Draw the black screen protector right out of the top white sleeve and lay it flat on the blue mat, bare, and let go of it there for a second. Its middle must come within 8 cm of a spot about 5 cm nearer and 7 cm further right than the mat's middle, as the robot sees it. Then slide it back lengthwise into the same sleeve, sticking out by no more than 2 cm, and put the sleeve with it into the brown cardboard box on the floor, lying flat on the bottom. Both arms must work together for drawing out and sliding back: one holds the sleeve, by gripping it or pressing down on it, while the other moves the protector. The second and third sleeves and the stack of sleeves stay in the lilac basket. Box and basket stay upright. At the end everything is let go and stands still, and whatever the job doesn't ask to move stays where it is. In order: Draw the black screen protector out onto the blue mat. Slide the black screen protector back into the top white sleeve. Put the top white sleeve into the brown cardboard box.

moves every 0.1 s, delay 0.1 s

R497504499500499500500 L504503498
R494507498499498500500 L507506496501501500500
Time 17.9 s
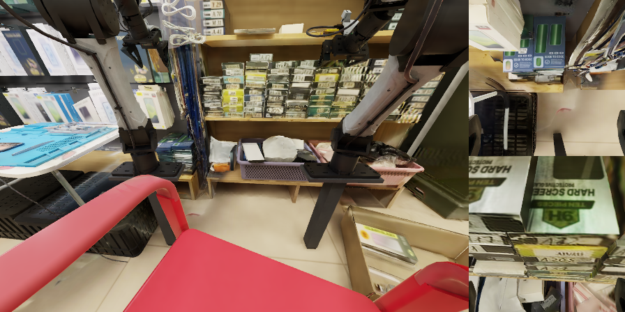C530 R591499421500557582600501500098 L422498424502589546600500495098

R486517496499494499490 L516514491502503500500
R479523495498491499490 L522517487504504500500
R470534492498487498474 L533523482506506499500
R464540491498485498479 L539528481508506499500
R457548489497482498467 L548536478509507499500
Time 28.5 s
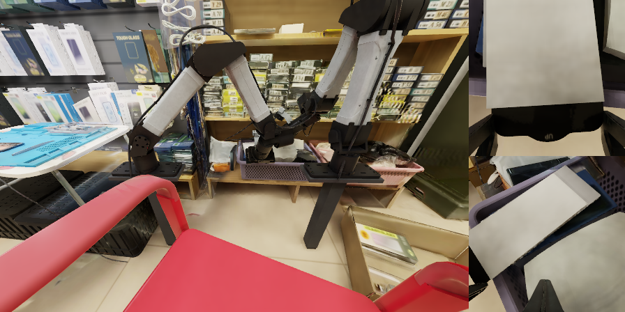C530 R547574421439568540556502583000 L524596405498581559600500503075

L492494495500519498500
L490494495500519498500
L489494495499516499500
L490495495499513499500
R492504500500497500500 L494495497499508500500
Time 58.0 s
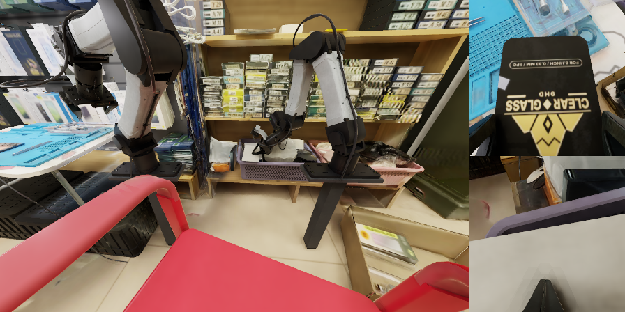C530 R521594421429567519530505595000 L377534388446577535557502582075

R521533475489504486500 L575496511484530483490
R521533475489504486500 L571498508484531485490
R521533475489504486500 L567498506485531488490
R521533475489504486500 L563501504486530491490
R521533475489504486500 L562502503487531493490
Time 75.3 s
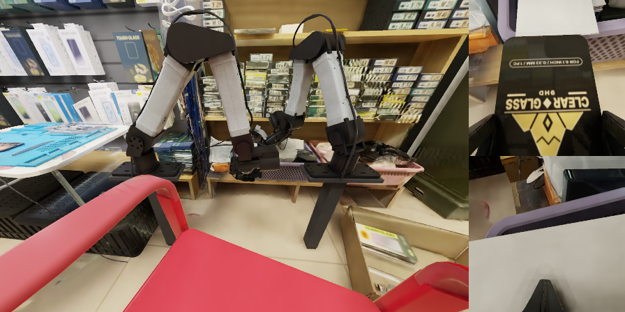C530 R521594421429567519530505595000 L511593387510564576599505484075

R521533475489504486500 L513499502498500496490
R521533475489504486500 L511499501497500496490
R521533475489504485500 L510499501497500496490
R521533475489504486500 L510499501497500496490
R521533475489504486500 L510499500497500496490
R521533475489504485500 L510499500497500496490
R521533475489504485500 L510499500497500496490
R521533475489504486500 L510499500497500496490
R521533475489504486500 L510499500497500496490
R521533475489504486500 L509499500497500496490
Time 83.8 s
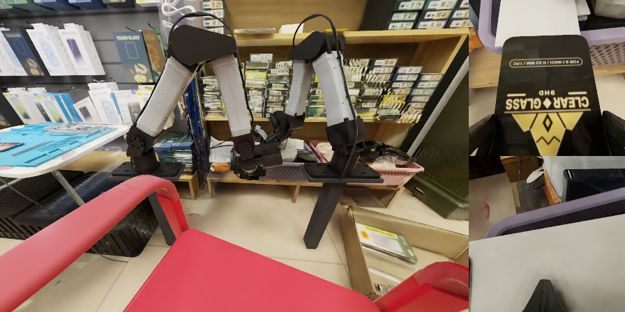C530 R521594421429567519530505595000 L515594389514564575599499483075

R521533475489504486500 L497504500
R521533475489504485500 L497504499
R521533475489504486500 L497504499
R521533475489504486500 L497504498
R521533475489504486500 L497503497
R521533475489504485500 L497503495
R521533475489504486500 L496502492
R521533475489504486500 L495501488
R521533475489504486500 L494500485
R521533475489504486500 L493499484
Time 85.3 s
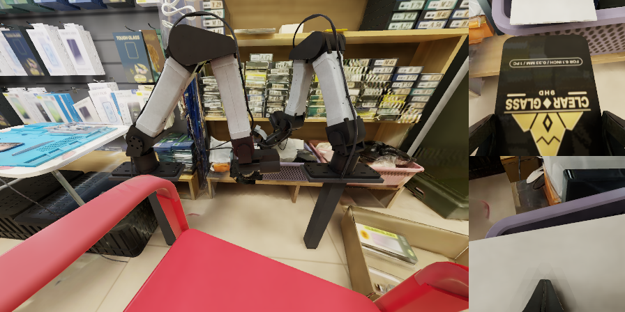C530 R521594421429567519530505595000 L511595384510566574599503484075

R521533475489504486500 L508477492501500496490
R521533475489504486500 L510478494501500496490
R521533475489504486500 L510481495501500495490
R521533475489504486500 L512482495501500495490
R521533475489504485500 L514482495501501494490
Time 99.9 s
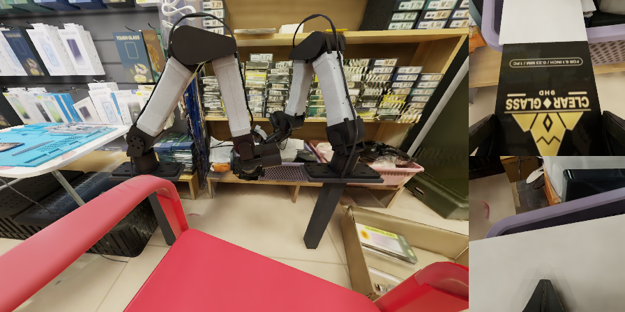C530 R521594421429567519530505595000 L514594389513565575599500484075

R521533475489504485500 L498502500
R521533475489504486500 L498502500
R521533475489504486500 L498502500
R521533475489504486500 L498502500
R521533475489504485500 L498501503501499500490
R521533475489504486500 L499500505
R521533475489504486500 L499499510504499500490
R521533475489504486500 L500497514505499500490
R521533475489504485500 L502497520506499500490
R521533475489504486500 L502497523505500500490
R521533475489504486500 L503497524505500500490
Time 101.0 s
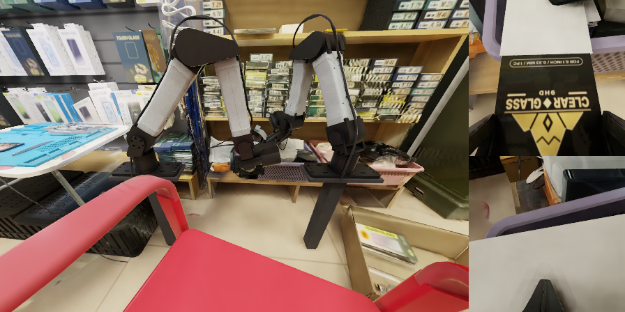C530 R521594421429567519530505595000 L515595394512563577599500485075

R521533475489504486500 L504497524504500500490
R521533475488504485500 L504498518503501500490
R521534474488504485500 L503499514
R521534474488504485500 L503500508501501500514
R521533474488503486500 L502500504
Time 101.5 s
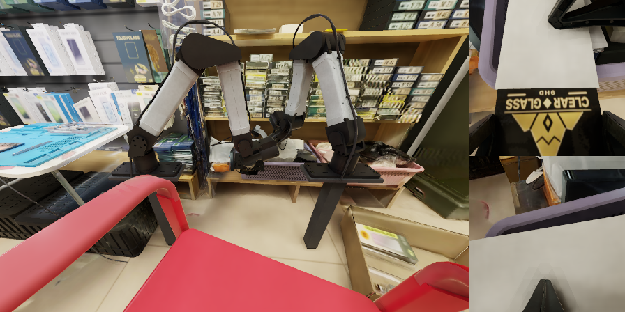C530 R521594421429567520530504595000 L515595400512562578599500485076

R522533474488504486500 L502500502501501500518
R521533474488503486500 L503497501501501499508
R521533474488503486500 L504496501501501499505
R521533474488503486500 L503496501
R521533474488504486500 L503496501
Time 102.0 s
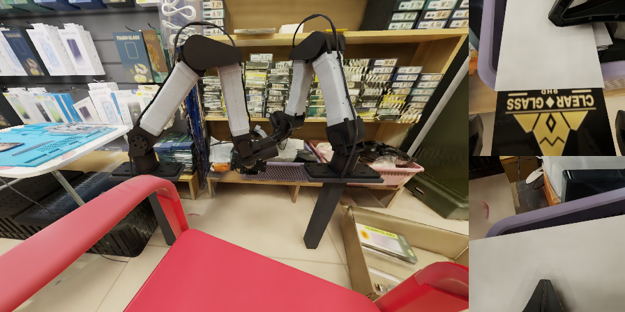C530 R521594421429567520530504595000 L515596401512563577599502483096

R521533474488504486500 L503496501
R521534474488503486500 L503496500502499497500
R522533474488504486500 L503496499502499498500
R521533474488503486500 L501497487
R521533474488503486500 L499497475
R521533474488504486500 L496498464
R521533474488503486500 L494497460502499498500
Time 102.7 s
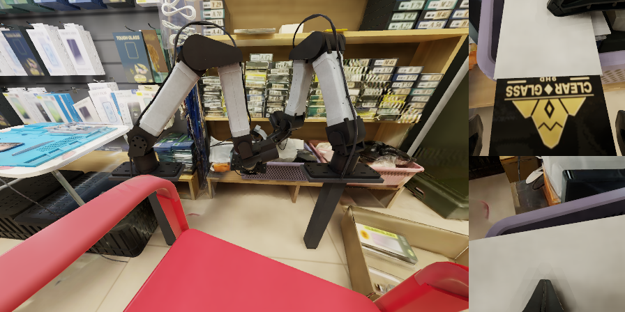C530 R521594421429567520530504595000 L515597395513564576598502482096

R521533474488503486500 L492496473503497498500
R521533474488504486500 L491495480503496499500
R521533474488503486500 L492494484504496499500
R521533474488503486500 L493494484504496499500
R521533474488503486500 L495494484505497499500
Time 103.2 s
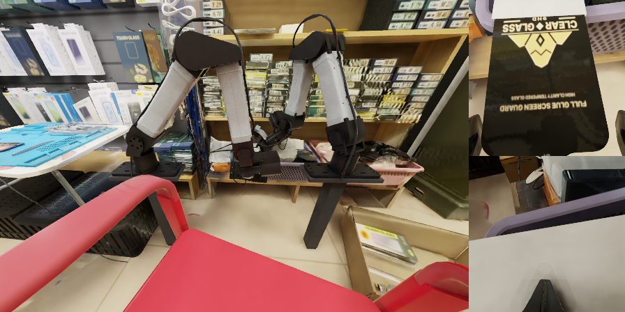C530 R521594421429567520530504595000 L514598385513565575598501482096

R521533474488504486500 L495494487505498499500
R521534474488504486500 L495494492505498499500
R521534474488503486500 L495493494505498499500
R521533474488503486500 L496493494505498499500
R521533474488503486500 L497493493505499500500
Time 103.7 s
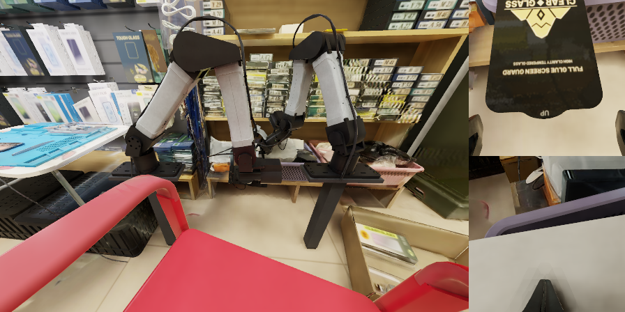C530 R521594421429567520530504595000 L513599379513565575599500483096

R521533474488504486500 L497493492505499500500
R522533474488504486500 L497493496505499500500
R521533474488503486500 L497493499505499500500
R521533474488503486500 L497493501505499500500
R521533474488503486500 L498493501505499500500
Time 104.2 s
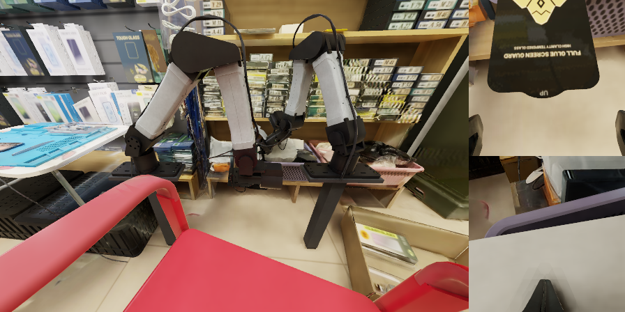C530 R521594421429567520530504595000 L512599376512565575599500484096

R521533474488504486500 L499492502505500499500
R521533474488504486500 L499492502505500499500
R522533474488503486500 L500492502505500499500
R521533474488503486500 L499492502505500499500
R521533474488503486500 L499492502505500499500
R521533474488504486500 L500492502505500499500
R521533474488504486500 L500492502505500499500
R521533474488503486500 L500492502505500499500
R522533474488503486500 L500492501505500499500
R521533474488503486500 L500492501505500499500
R521533474488503486500 L499493501504500500500
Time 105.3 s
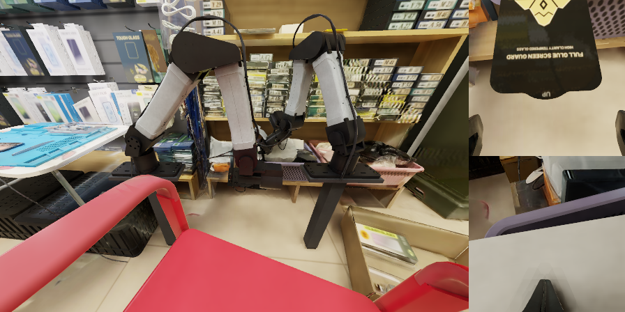C530 R521594421429567520530504595000 L512599377512564576599500485096

R521533474488504486500 L499494501504500500500
R521533474488504486500 L499494501503500500500
R521534474488503486500 L500494501503500500500
R522533474488503486500 L500494501503500500500
R521533474488503486500 L500494501503500500500
R521533474488503486500 L500494501503500500500
R521533474488504486500 L500494501503500500500
R521533474488504486500 L500495500
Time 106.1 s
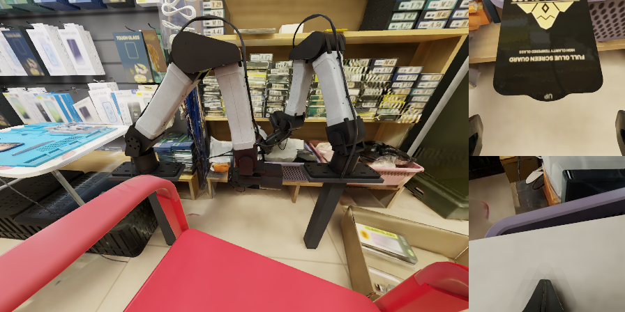C530 R521594421429567520530504595000 L512598377511564576599501485096

R521533474488503486500 L501496500
R521534474488503486500 L501497499
R521533474488503486500 L501498500
R521533474488503486500 L501498500
R521533474488503486500 L501498500
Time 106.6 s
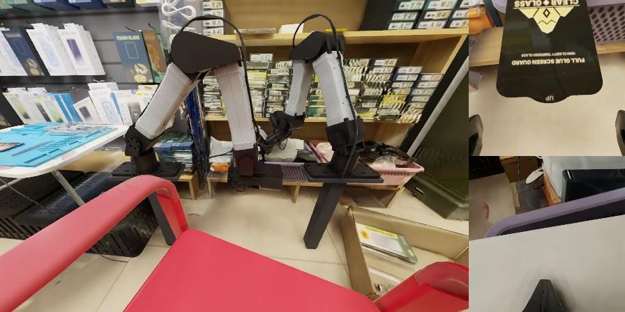C530 R521594421429567520530504595000 L511598377511562577599501485096

R521533474488503486500 L501499500500501499493
R521533474488504486500 L501499500500501499493
R521533474488504486500 L501499500500501499486
R521533474488503486500 L502499500500501499486
R521533474488503486500 L502499501500501499486
R521533474488503486500 L502500502500501499486
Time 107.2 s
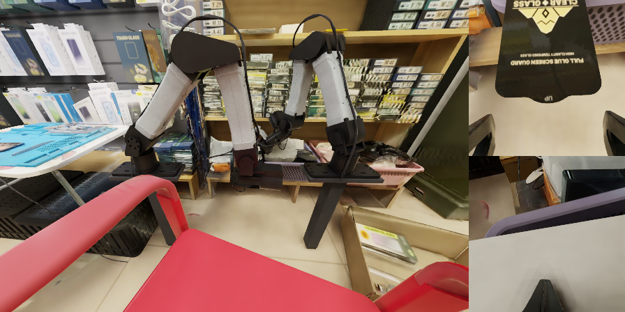C530 R521594421429567520530504595000 L512598377511562577599501485076

R521533474488503486500 L502500507500501499486
R521533474488504486500 L502500512500501500486
R521533474488503486500 L503499520500501500486
R522533474488504486500 L504499527500501500486
R521533474488503486500 L506498532500501499489
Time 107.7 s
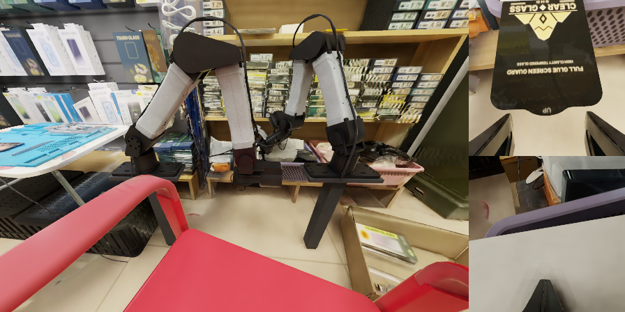C530 R521594421429567520530504595000 L512598380512562577599501484049

R521533474488503486500 L509497532500502498495
R521533474488504486500 L511496532500502498500
R521533474488503486500 L513496531499503497500
R521533474488503486500 L512496521499503497500
R521533474488503486500 L511497517498503497500
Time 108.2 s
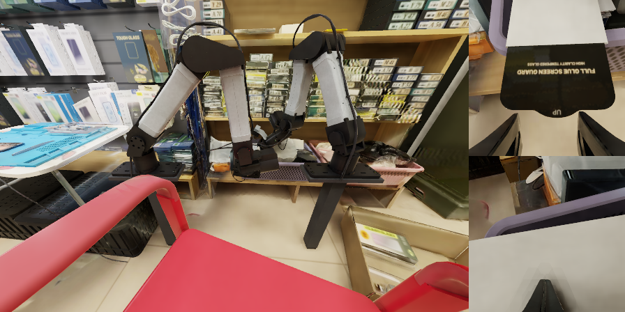C530 R521594421429567520530504595000 L512598394509561579599504486042

R521533474488504486500 L511498514498503497500
R521533474488503486500 L510499515497503497500
R522533474488503486500 L508499515497502497500
R521533474488503486500 L508500512497502497500
R521533474488503486500 L508500509497502497500
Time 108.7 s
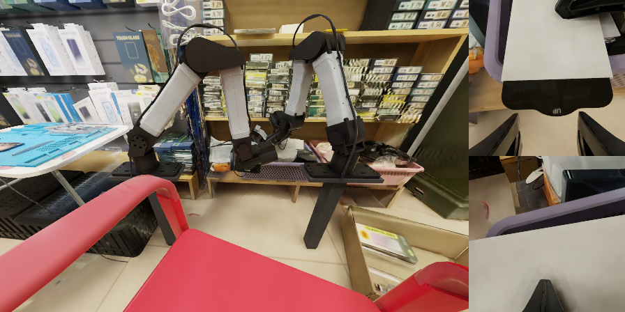C530 R521594421429567520530504595000 L514597401510561579599504485042

R521533474488504486500 L509500508497502497500
R521533474488503486500 L509500509497502497500
R521533474488503486500 L509500506498502496500
R521533474488503486500 L510500506498502496500
R522533474488504486500 L510500505498502496500
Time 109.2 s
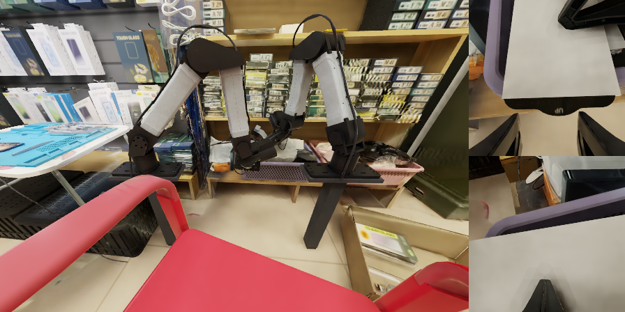C530 R521594421429567520530504595000 L514597403510561579599505484042

R521533474488503486500 L509501504497502496500
R521533474488503486500 L508501503497501496500
R521533474488503486500 L508501502497501496500
R521533474488503486500 L508501501498501496500
R521533474488503486500 L508501501498501496500
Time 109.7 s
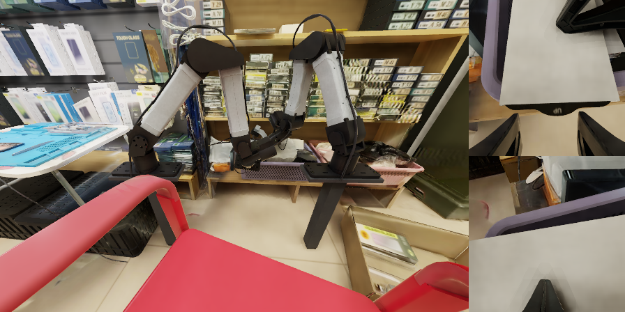C530 R521594421429567520530504595000 L514597404510561579599504484042

R521534474488504486500 L508501501498501496500
R521533474488503486500 L508501501498501496500
R521533474488503486500 L508501501498501496500
R521533474488503486500 L507501501498501497500
R521533474488503486500 L505501501498501498500
R521533474488503486500 L503501501
R521533474488504486500
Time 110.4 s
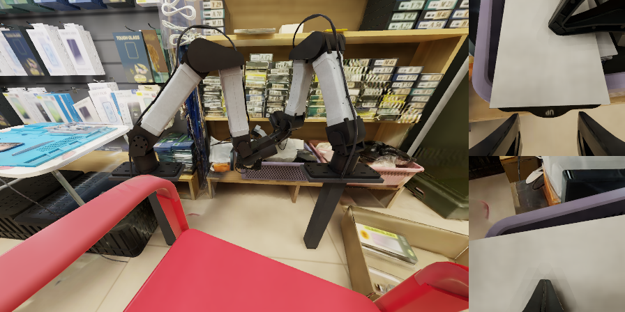C530 R521594421429567520530504595000 L516597404512562578599502483042

R521533474488503486500
R521533474488503486500
R521533474488503486500
R510516489496502492500 L499498496
R498500503504500499500 L498496492
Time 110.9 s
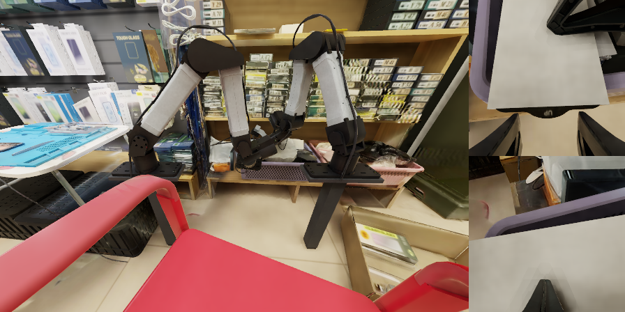C530 R521594421429567520530504595000 L516598404513562577599501483042

R499499503503500499500 L492489481
R500500502503500498500 L487482471
R501497501502501497500 L477468462499503501500
R501493501502501497500 L471455460498506500500
R501488500502501497500 L460443465496510501500
R501484499 L454439468494514503500
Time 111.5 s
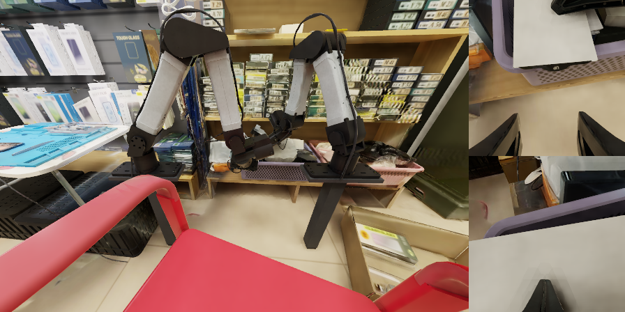C530 R521593422429567520531504595000 L510589392518564574597501476042

R503480495502500498514 L449439472491518505500
R505480490500500498507 L445441474490521508500
R506482484498503497506 L438451486489518511509
R507484480497506496500 L432461496489515514509
R505492477494515494517 L422476514488508517521
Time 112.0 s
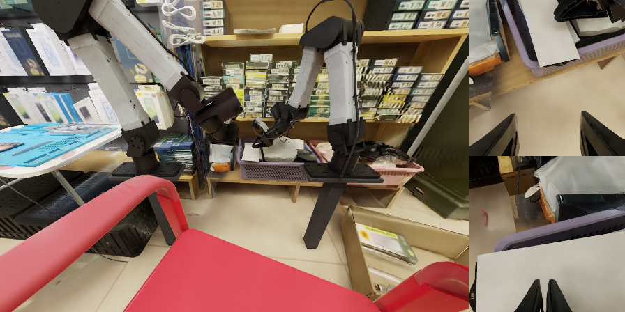C530 R521583422429566523532501595008 L494559385536569563590490459048

R502497476492522493514 L417486524488504519517
R500504478490531492522 L416492529486502520525
R501507483490538491515 L423490527485504518516
R502507489492543491522 L439485522485506513524
R504506492492546491514 L454482518487510508516
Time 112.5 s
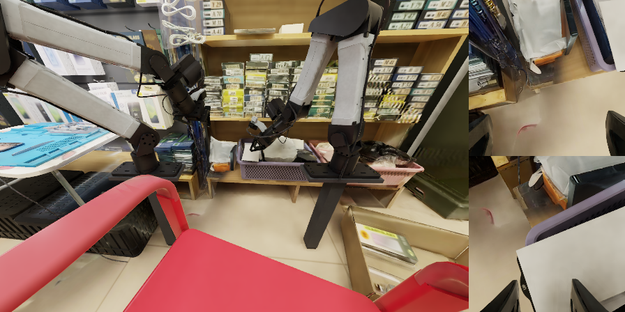C530 R518582410441575531554508584040 L461548402518580557596498472086

R508506492492549491521 L473488508489513504509
R510507491492550490515 L485492503492512502500
R509504493493550490522 L499495497495512500500
R509503493494550490515 L505495495498510499500
R514508490493549489521 L506494496500506498500
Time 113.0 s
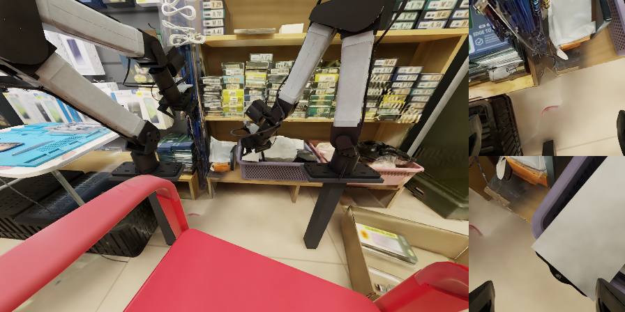C530 R514583404467584542587510548075 L448545408514588546595501469098

R519514485492547487514 L505495497501504498500
R522521485494542487513 L504494498501502498500
R522523487496537487506 L504494499501502498500
R522526491498529489500 L504494499
R520525495500522491500 L504494499501502498500
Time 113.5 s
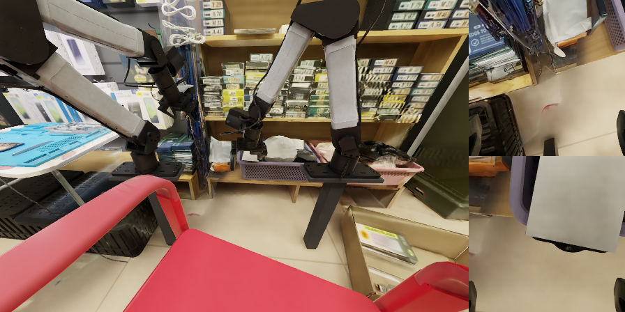C530 R512589399495592540600505501097 L449545407515588545594501466098

R518519498502515493500 L504494499
R513513500504510494500 L504494499
R509506502505506495500 L504494499
R507502503506503496500 L504494499
R508500503506501495500 L504494500
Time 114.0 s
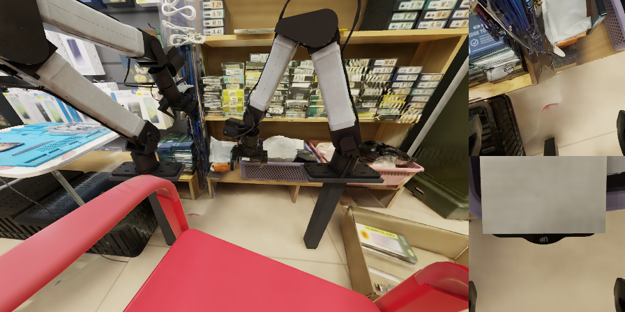C530 R515596397504593536599502484097 L449545407516588545594501465098

R508500503505500495500 L503494500
R508500502505500495500 L502495500
R508500502505499495500 L502497499
R508500502505499495500 L501497499
R508500502505499494500 L501497500
R508500502505499494500 L501497500
R508500502505499494500 L501497500
R508500502505499494500 L501497500
R509500502505499494500 L501497500
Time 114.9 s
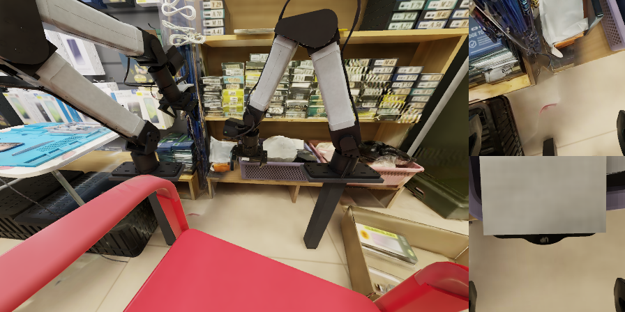C530 R515595397504593537599502483097 L449544407517588544593500464098

R508500502504500495500 L501497500
R508501502503500496500 L501498500
R507501502503500496500
R507501502502500497500
R506501501502500497500
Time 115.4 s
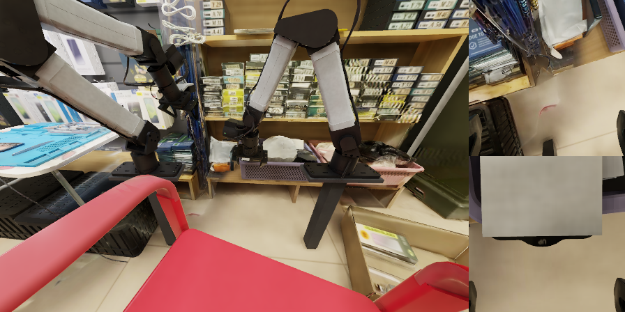C530 R515595397506592539599501484097 L449543407517588545593500464098

R506501501502500497500
R506501501502500497500
R506501501502500497500
R506501501502500497500
R506501501502500497500
R505501500
R505501500
R504501499
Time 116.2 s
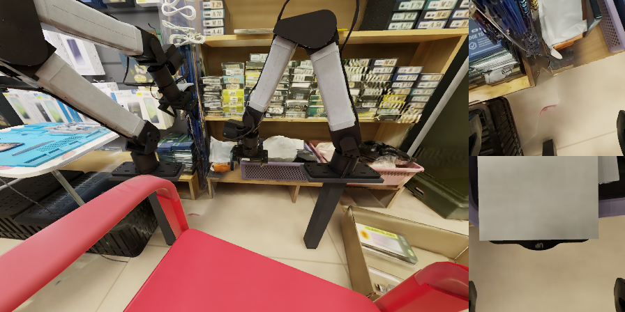C530 R516595398507591541599499484097 L450543407517587545593500464098

R504501499
R503501499
R503502500
R503503502
R502504505
R501504508
R498503510
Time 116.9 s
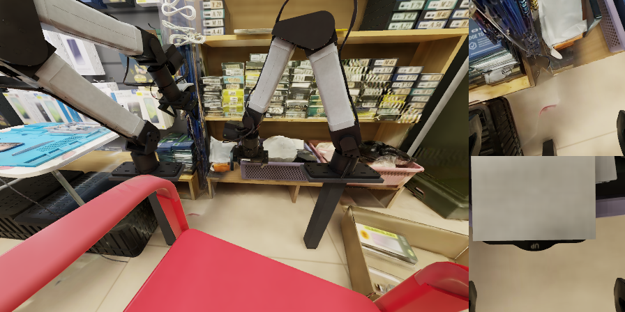C530 R517596398509591541599498484097 L450543407517587545593500464098

R497501513
R496500515
R497500512
R497500510
R497499508
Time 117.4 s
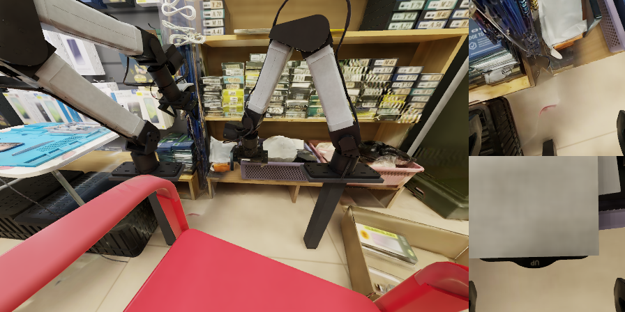C530 R517597400510591541599497483097 L450543407517587545593500464098

R497499507
R497499507
R497499506
R497499506
R497499505
R497499505
R497499505
R498499505
R498499505
R498499504
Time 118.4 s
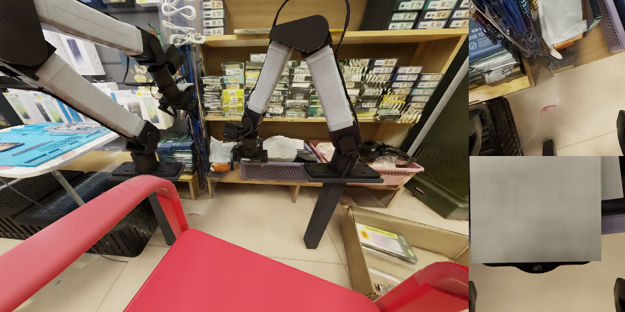C530 R517597401509591541599497484097 L450543407517587545593500464098

R498499503
R498499503
R498499503
R498499503
R498499503
R498499502
R498500501
